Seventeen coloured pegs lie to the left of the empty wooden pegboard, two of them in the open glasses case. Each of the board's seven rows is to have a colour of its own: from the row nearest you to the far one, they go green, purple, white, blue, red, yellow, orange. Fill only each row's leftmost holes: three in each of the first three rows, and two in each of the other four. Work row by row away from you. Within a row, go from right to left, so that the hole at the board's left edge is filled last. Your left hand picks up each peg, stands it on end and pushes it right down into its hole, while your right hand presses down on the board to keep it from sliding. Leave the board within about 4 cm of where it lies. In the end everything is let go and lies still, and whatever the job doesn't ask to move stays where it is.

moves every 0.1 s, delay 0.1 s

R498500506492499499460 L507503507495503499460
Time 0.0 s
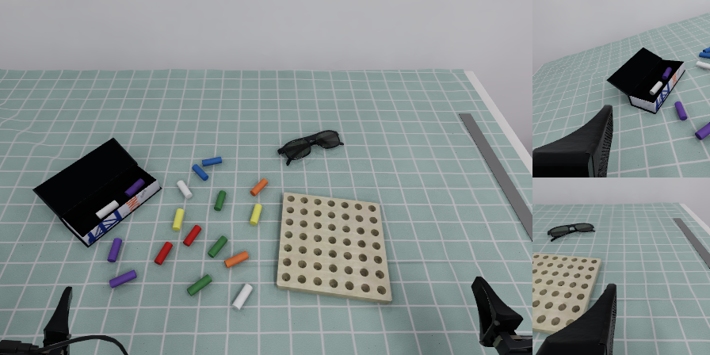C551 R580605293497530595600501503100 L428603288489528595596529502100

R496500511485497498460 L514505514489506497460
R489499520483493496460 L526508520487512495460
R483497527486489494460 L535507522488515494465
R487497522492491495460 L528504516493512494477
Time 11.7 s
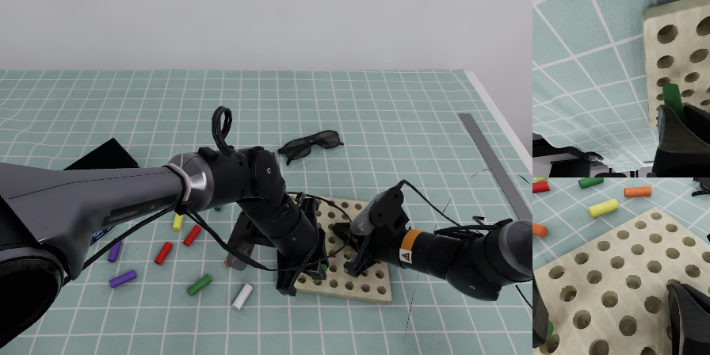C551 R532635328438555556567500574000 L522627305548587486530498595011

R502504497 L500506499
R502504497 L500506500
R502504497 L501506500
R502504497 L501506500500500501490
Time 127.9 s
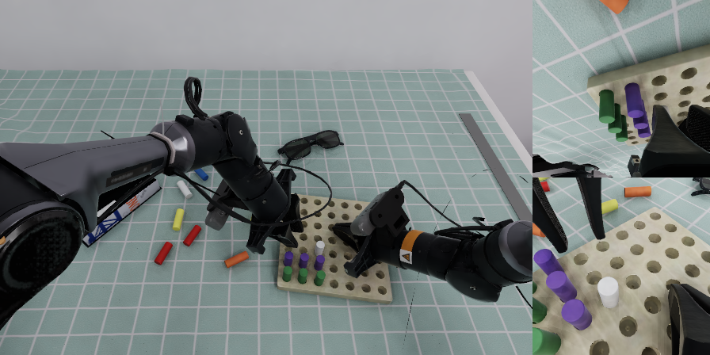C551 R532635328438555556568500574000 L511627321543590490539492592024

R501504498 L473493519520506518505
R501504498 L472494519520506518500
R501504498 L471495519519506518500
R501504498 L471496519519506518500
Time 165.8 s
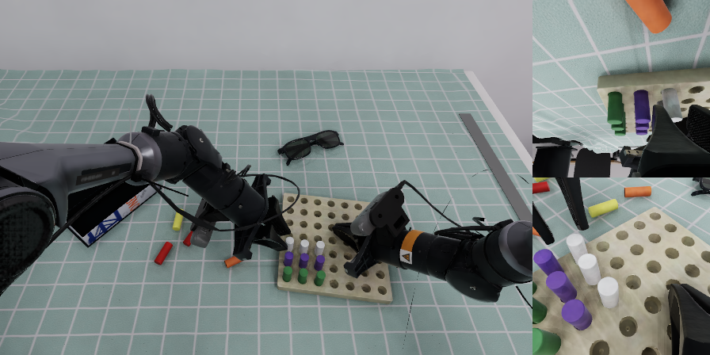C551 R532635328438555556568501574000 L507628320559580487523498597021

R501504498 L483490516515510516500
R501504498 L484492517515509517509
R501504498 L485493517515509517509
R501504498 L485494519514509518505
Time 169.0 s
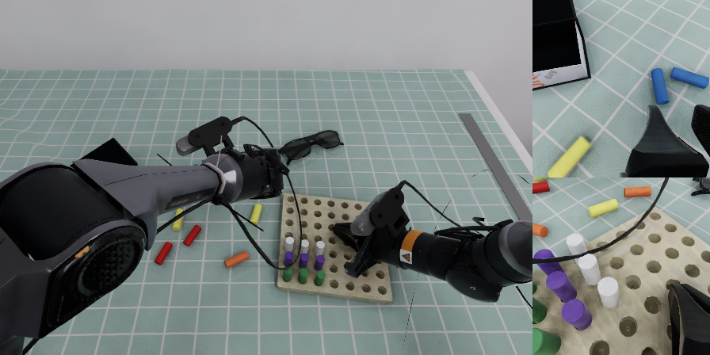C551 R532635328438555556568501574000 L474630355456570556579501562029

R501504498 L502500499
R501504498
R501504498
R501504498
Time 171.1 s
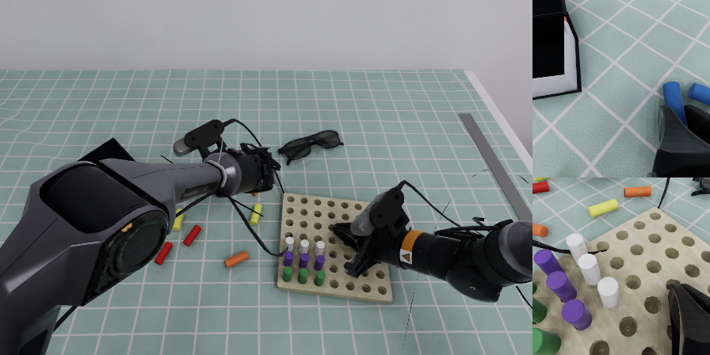C551 R532635328438555556568501574000 L468638362451569553574502567011

R501504498 L503492497500499496490
R501504498 L506484494500497493490
R501504498 L513481488497494486490
R501504498 L519479483495491481490
R501504498 L524480480493491478490
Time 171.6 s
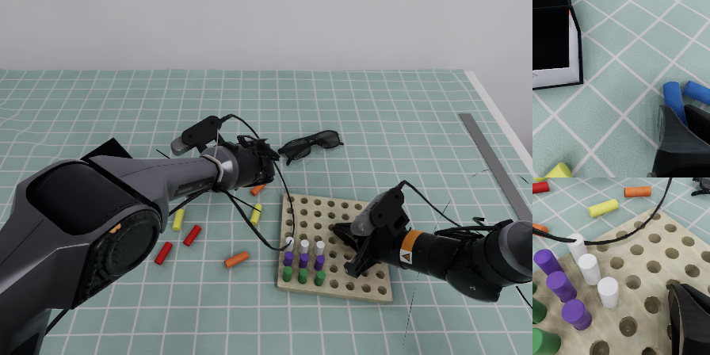C551 R532635328438555556568501574000 L471635360456576548570495571011

R501504498 L527481478492491477490
R501504498 L528483476491492477490
R501504498 L529484475490493477490
R501504498 L530484475489494477490
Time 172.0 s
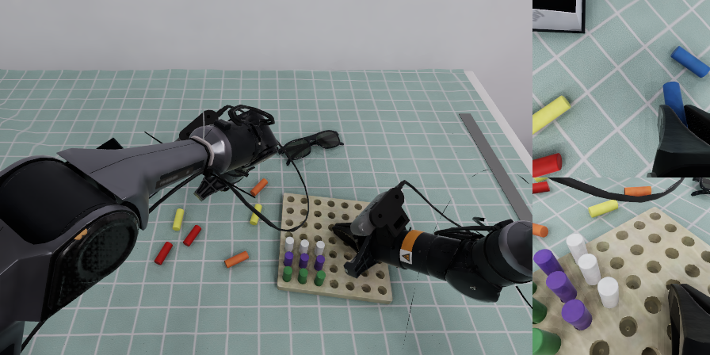C551 R532635328438555556568501574000 L480631353473589538560485578011

R501504498 L530484475489494477490
R501504498 L530484475489494477490
R501504498 L531484474488495478490
R501504498 L532485474487495478490
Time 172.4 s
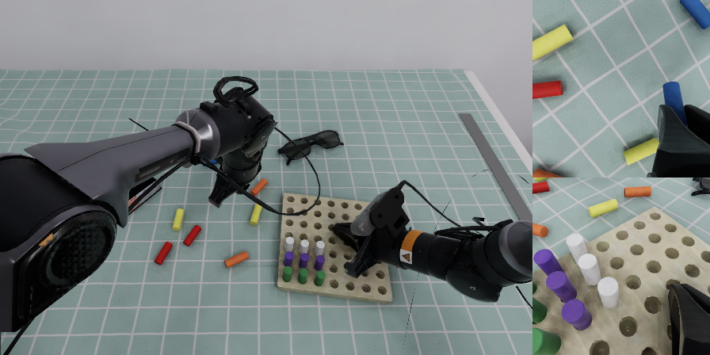C551 R532635328438555556568501574000 L490627346494597525550481585011

R501504498 L532485474487496478490
R501504498 L532485474487496477490
R501504498 L532485474487496477490
R501504498 L532487473486496478490
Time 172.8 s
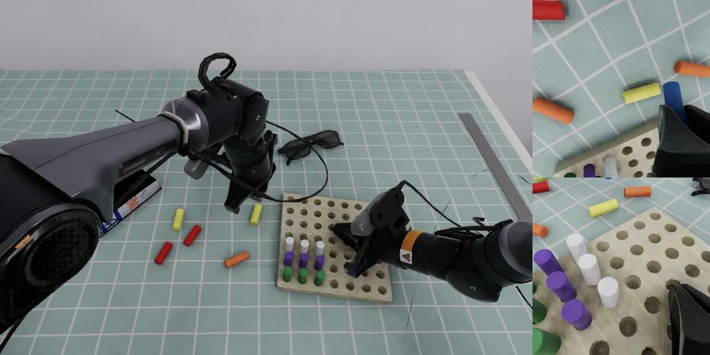C551 R532635328438555556568501574000 L500624339517598513540481590011

R501504498 L531489472485496478490
R501504498 L530491473484496479490
R501504498 L529491474484496479490
R501504498 L520492482489497486490
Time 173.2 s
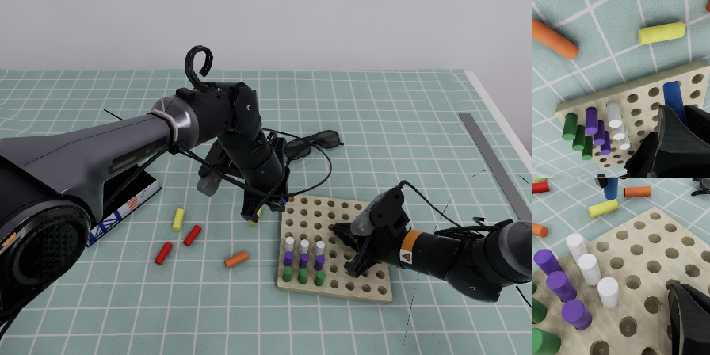C551 R532635328438555556568501574000 L509622332539592499531487594011

R501504498 L518496483488496487490
R501504498 L516500484487496487490
R501504498 L513502485488497489490
R501504498 L508502489492498493490
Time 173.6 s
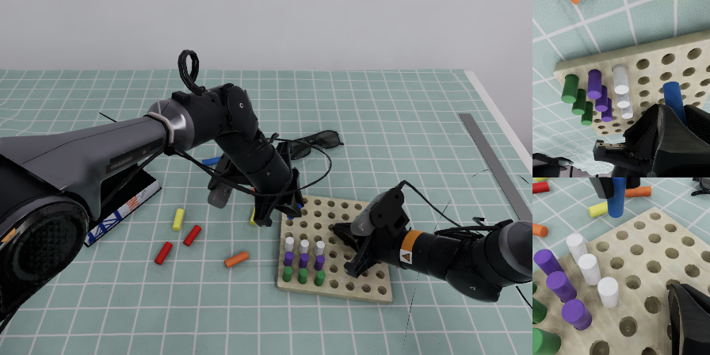C551 R532635328438555556568501574000 L515621329551585492525494597011

R501504498 L504501492495500497490
R501504498 L502501494497500498490
R501504498 L502501494
R501504498 L504505494
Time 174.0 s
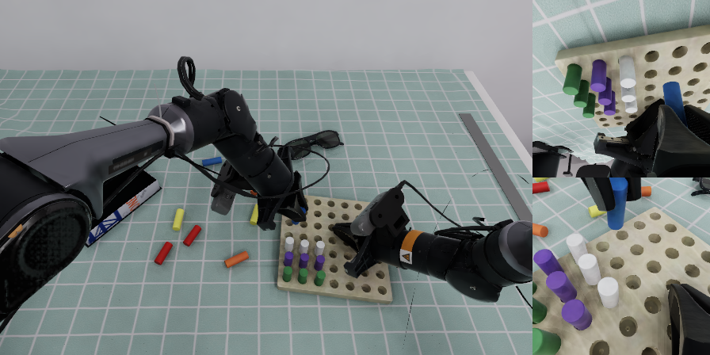C551 R532635328438555556568501574000 L515622328553584490524496597011

R501504498 L505507494
R501504498 L506509494
R501504498 L504507495
R501504498 L506506494
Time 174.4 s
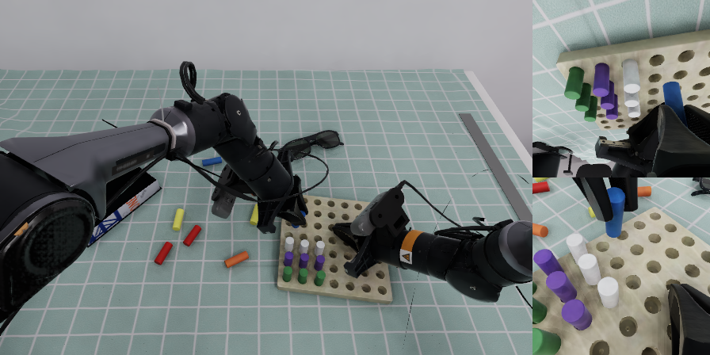C551 R532635328438555556568501574000 L515624327553584489523498597011

R501504498 L507506493
R501504498 L508508493
R501504498 L508508492
R501504498 L507505493
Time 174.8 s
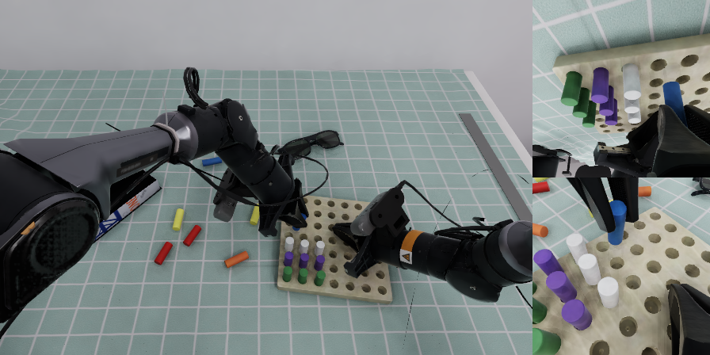C551 R532635328438555556568501574000 L516626327553584490523497597011

R501504498 L506502493
R501504498 L505500494
R501504498 L505500494
R501504498 L505500494
R501504498 L505500494
R501504498 L504500495
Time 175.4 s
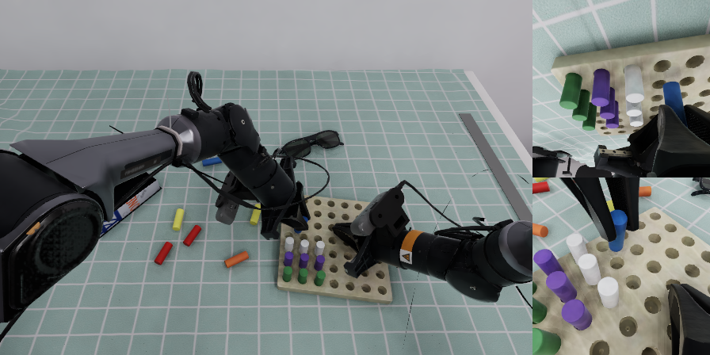C551 R532635328438555556568501574000 L517627326554584489523498597011

R501504498 L502500497
R501504498
R501504498
R501504498
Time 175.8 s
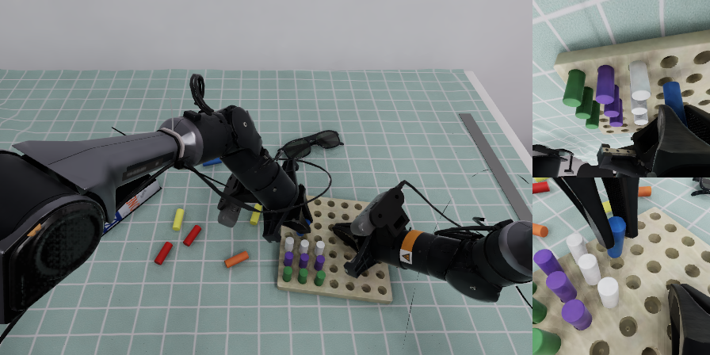C551 R532635328438555556568501574000 L518627325554583488524498597011

R501504498 L500501499500501501490
R501504498 L500503498499501501490
R501504498 L500504498
R501504498 L500506500
R501504498 L501506500
R501504498 L501506499
R501504498 L502505499
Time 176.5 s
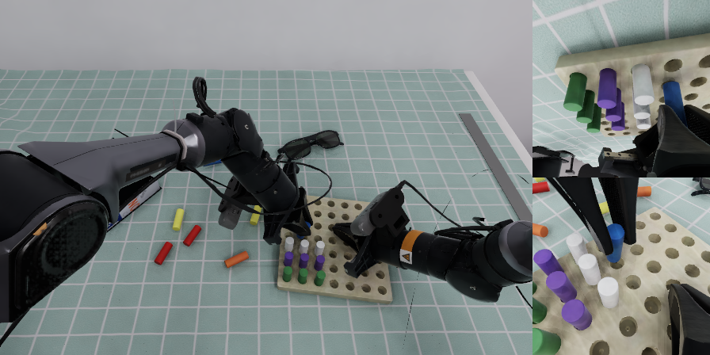C551 R532635328438555556568501574000 L518628325553584487525499597011

R501504498 L502505499
R501504498 L501505498499500501490
R501504498 L500506498
R501504498 L500506498498501501490
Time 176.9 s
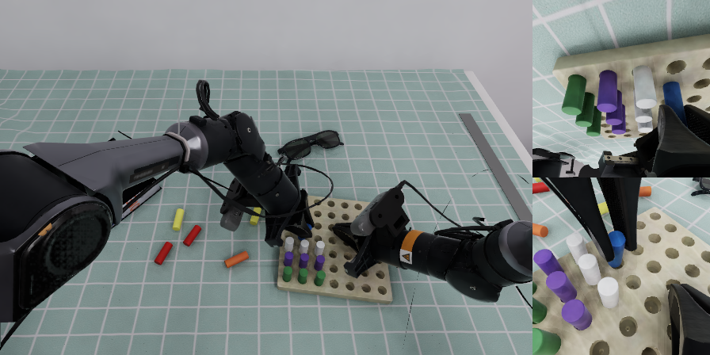C551 R532635328438555556568501574000 L519629324553584487525499597011

R501504498 L500507498
R501504498 L499508498
R501504498 L498510499498500500490
R501504498 L497507500498500494490
R501504498 L497506501497499489490
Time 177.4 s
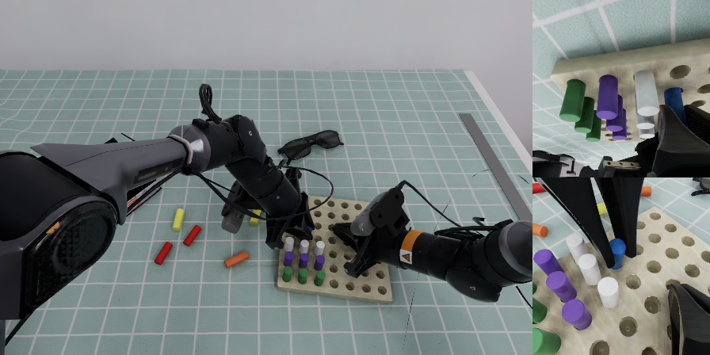C551 R532635328438555556568501574000 L519631324554583487525499597011

R501504498 L497505502496499488490
R501504498 L497504503495499488490
R501504498 L497502503496500493490
R501504498 L497502500497500496490
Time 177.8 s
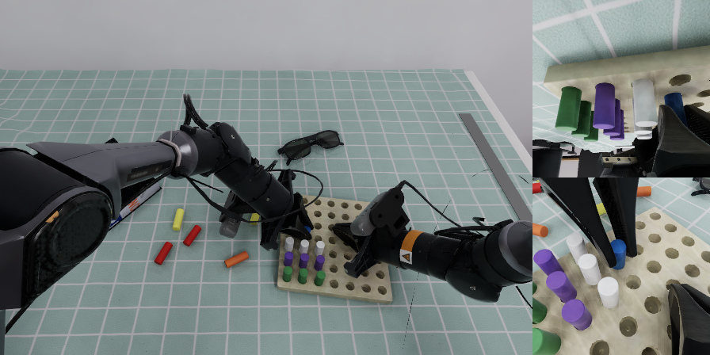C551 R532635328438555556568501574000 L519632325565575485524499597011

R501504498 L497502500
R501504498 L497503500
R501504498 L497503500
R501504498 L497503500
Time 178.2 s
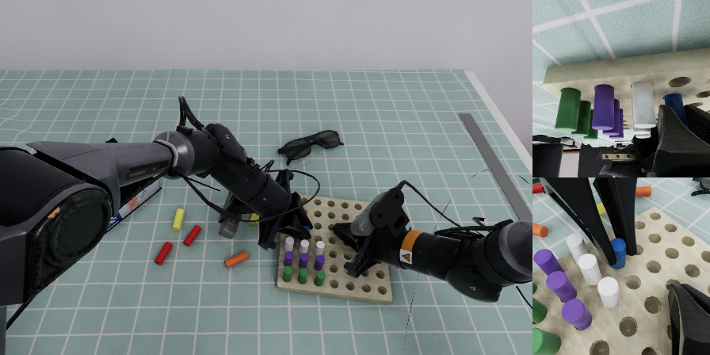C551 R532635328438555556568501574000 L519632325566574484524499597011

R501504498 L498502500
R501504498 L498502499
R501504498 L499502499
R501504498 L499502499499501501514
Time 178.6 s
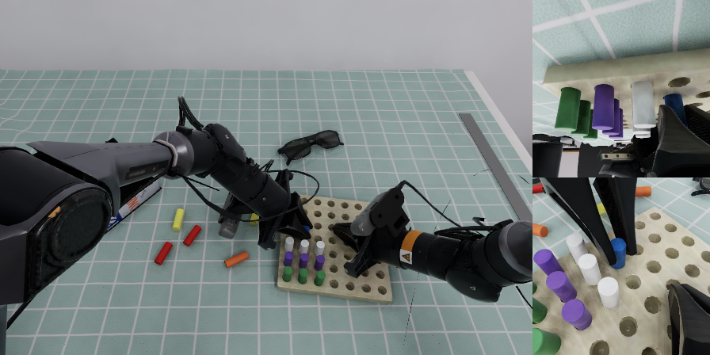C551 R532635328438555556568501574000 L519632325566573484524500597011

R501504498 L499502499499501501510
R501504498 L499502499499501501507
R501504498 L500498501
R501504498 L500496502
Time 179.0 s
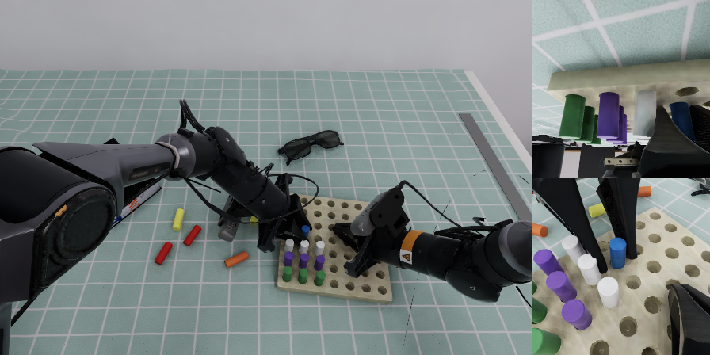C551 R532635328438555556568501574000 L518634324565573482525502597021

R501504498 L500496502
R501504498 L494486504
R501504498 L487476506
R501504498 L485476508508505497500
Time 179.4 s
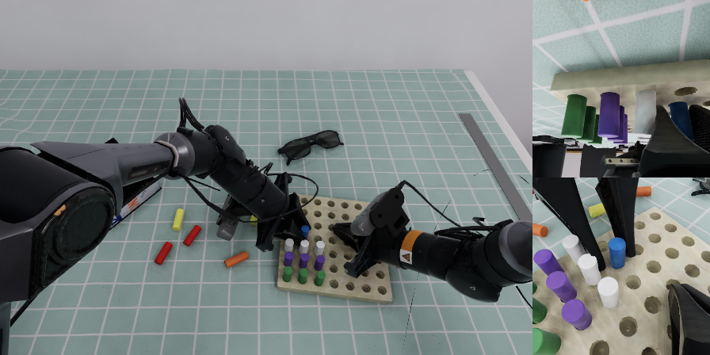C551 R532635328438555556568501574000 L516632325565574482525502597021

R501504498 L486480509514510495500
R501504498 L486488509519514494500
R501504498 L485493509520516494500
R501504498 L484494510520516494509
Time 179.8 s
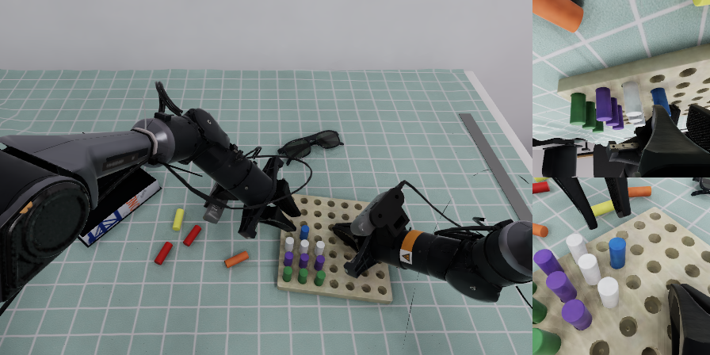C551 R532635328438555556568501574000 L511627328566574486537485592021

R501504498 L484494512520515494509
R501504498 L483494512521515494505
R501504498 L483494512521515494500
R501504498 L483494513521515495500
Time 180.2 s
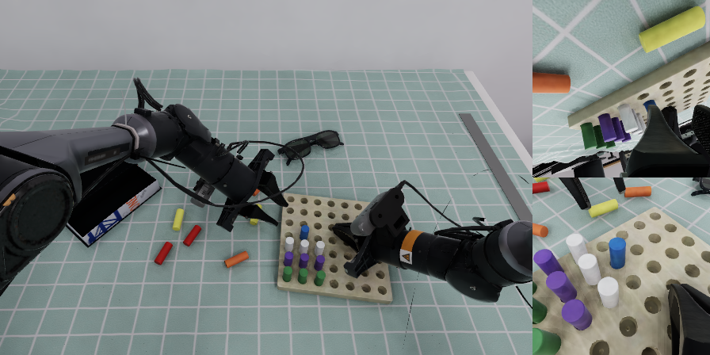C551 R532635328438555556568501574000 L505627332567573490550464579029

R501504498 L483495514521515495500
R501504498 L483495514522515496500
R501504498 L483495514522514496500
R501504498 L483495514522514496500
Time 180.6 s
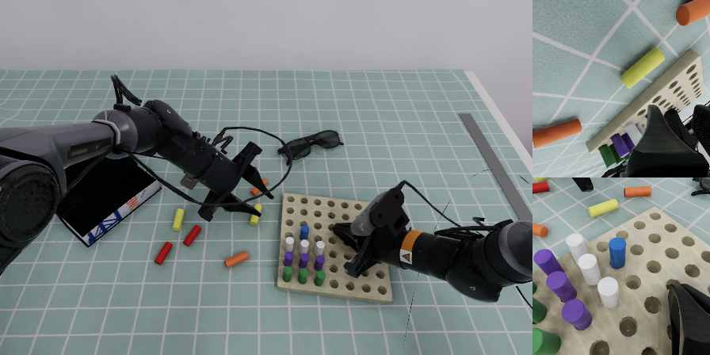C551 R532635328438555556568501574000 L498626337569573495561447559029

R501504498 L482495514522514497500
R501504498 L482496515523514498500
R501504498 L482496515523514498500
R501504498 L483497516523514498500
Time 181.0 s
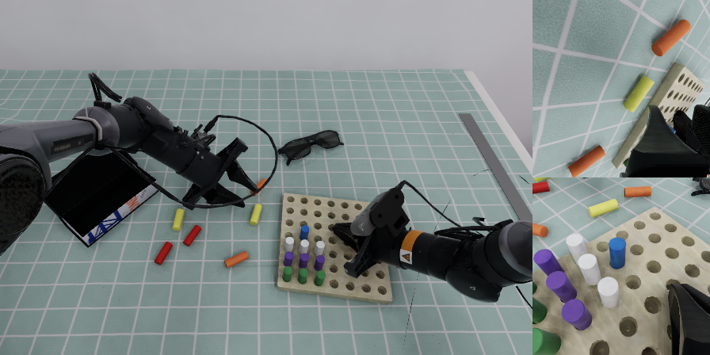C551 R532635328438555556568501574000 L492626341569572500567435535029

R501504498 L483497517523513499500
R501504498 L483498517523513499500
R501504498 L483498517523513500500
R501504498 L483499518523513500500
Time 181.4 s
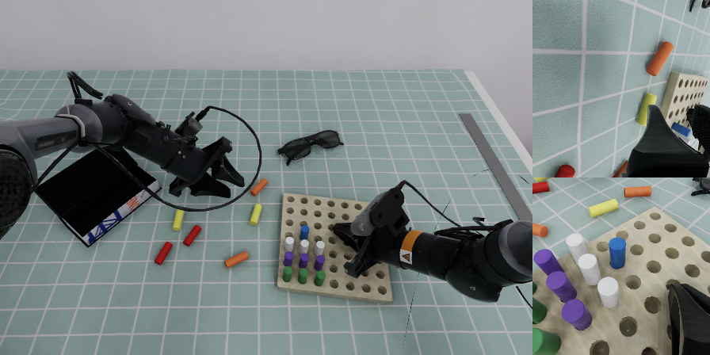C551 R532635328438555556568501574000 L486626346570571506571430507029

R501504498 L483500519523513501500
R501504498 L483501520523513501500
R501504498 L483500520523513502500
R501504498 L483500519523513502500
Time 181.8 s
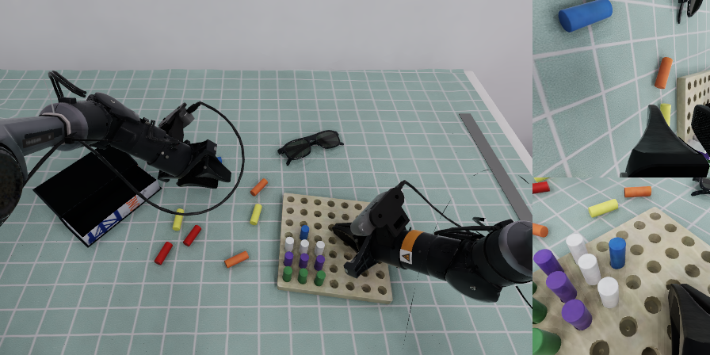C551 R532635328438555556568501574000 L479626350570570511571433480029

R501504498 L484500519523513502500
R501504498 L484501519523513503500
R501504498 L484501519523513503500
R501504498 L484501518523513503500
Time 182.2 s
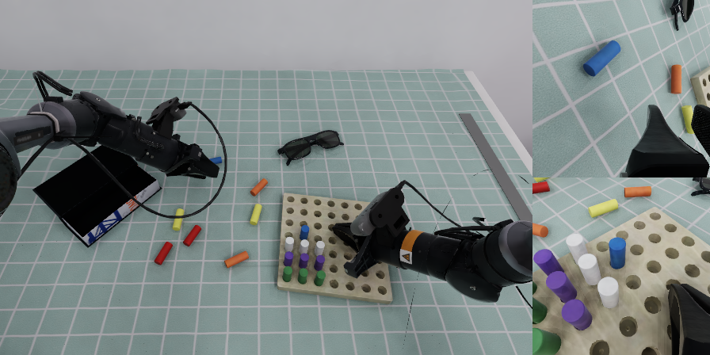C551 R532635328438555556568501574000 L474627355570570516568443454029

R501504498 L485500519523513504500
R501504498 L485501518523513504500
R501504498 L486501518523513504500
R501504498 L486502517523512505500
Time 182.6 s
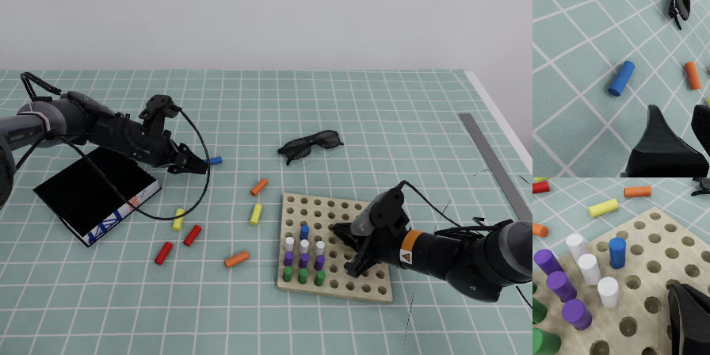C551 R532635328438555556568501574000 L468628359570569521561459431029

R501504498 L488502516521511505500
R501504498 L491501514516508503500
R501504498 L493500512514507503500
R501504498 L494501511513507502500
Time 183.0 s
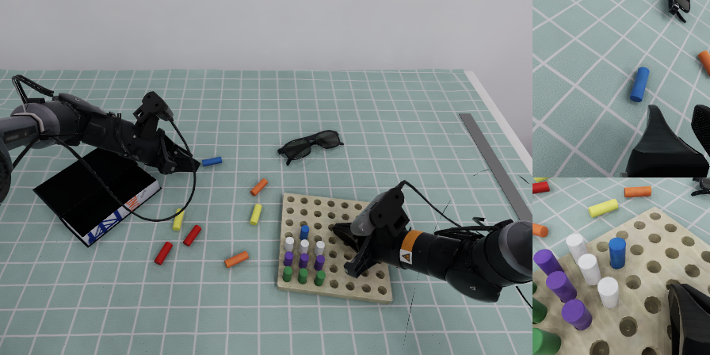C551 R532635328438555556568501574000 L465629362569568525553476419029

R501504498 L494501511513507503500
R501504498 L496501510510505502500
R501504498 L497502509512507503500
R501504498 L497503509514509503500
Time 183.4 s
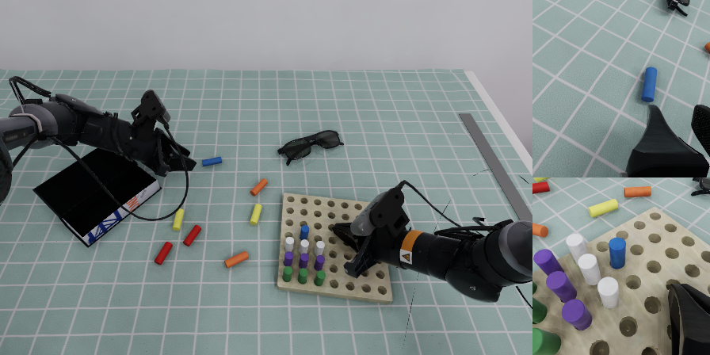C551 R532635328438555556568501574000 L463629364569568526546487412029

R501504498 L497503509513508503500
R501504498 L498501508509504501500
R501504498 L499499506505501500500
R501504498 L500499505
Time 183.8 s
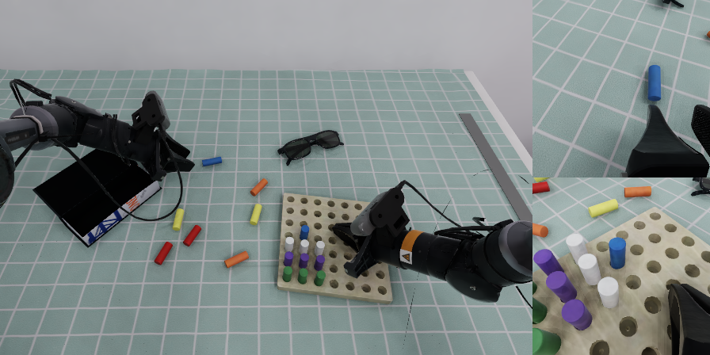C551 R532635328438555556568501574000 L463630365569567527538497408029

R501504498 L500498505
R501504498 L500499505
R501504498 L500499504
R501504498 L500500502
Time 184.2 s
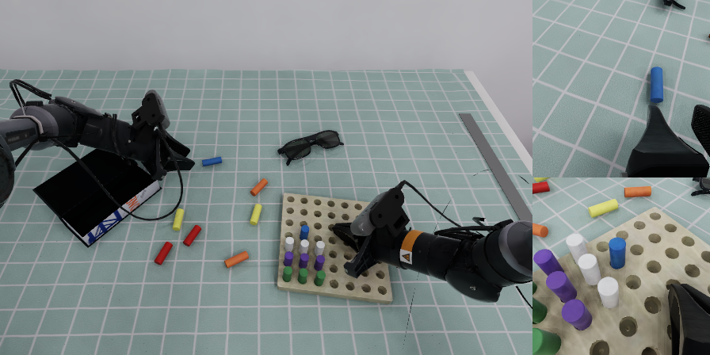C551 R532635328438555556568501574000 L463630366569566528539498408029

R501504498
R501504498
R501504498
R501504498
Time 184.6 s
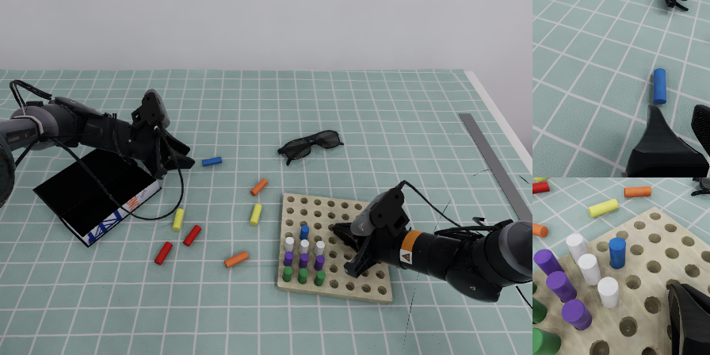C551 R532635328438555556568501574000 L463630366569566529540499408029

R501504498 L510505504500503500500
R501504498 L521510508501507500500
R501504498 L526515510501508500500
R501504498 L530517506500510500500
R501504498 L525517502499509500500
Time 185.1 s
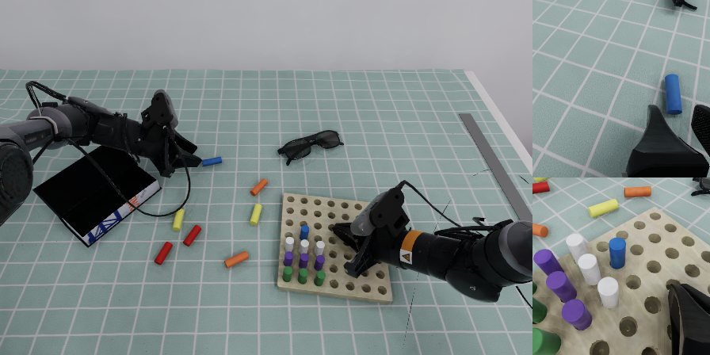C551 R532635328438555556568501574000 L468634371571565527535501406029

R501504498 L517517499498507500500
R501504498 L510510497498505500500
R501504498 L507504496499503500500
R501504498 L506501495499503501500
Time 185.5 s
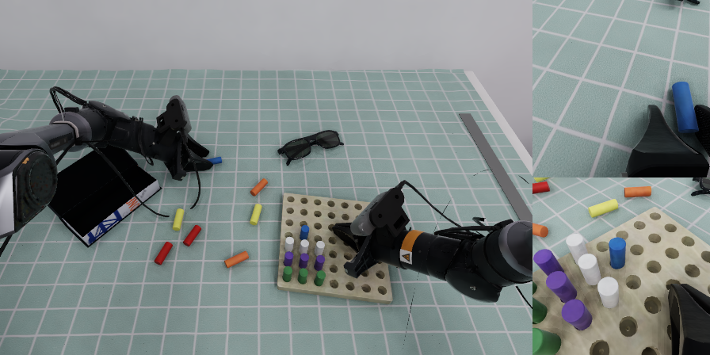C551 R532635328438555556568501574000 L471638372572565524532500405029

R501504498 L505501494499503501500
R501504498 L506500495499503501470
R501504498 L506501495499503501470
R501504498 L506501494499503501484
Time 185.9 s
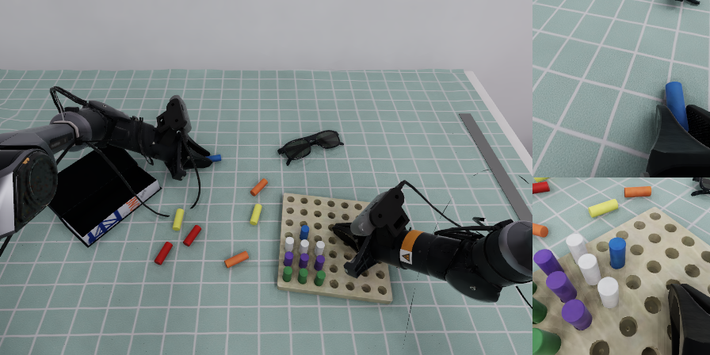C551 R532635328438555556568501574000 L471638372572565524531501405011

R501504498 L505501495499502500489
R501504498 L503501496499501500489
R501504498 L502501497499501500489
R501504498 L499494496497498500490
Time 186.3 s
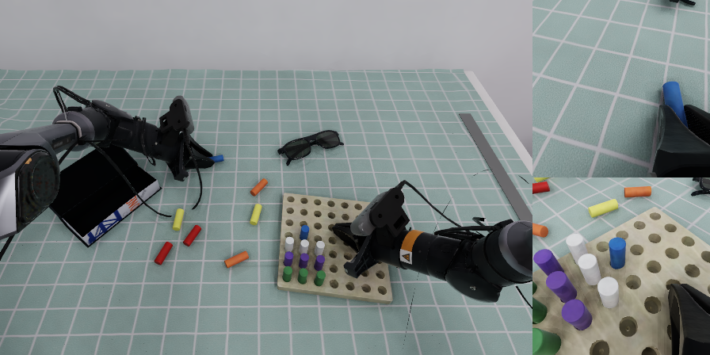C551 R532635328438555556568501574000 L472638371572565523530500405011

R501504498 L497487496495495499490
R501504498 L499485494489490498490
R501504498 L501484494485487497490
R501504498 L505485493482485497490
